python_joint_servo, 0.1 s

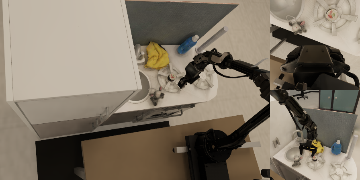R joints 3 20 30 7 56 -27, 246 26 137, -28 6 -96, 41 -90 -17, 56. Camera -9 498 850, 28 -33 -90, -8 -94 32
arm.servo_j([0.058, 0.355, 0.525, 0.124, 0.973, -0.470])
arm.gripper.move(0.056)

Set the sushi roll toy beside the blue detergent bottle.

arm.servo_j([0.055, 0.425, 0.500, 0.122, 0.859, -0.430])
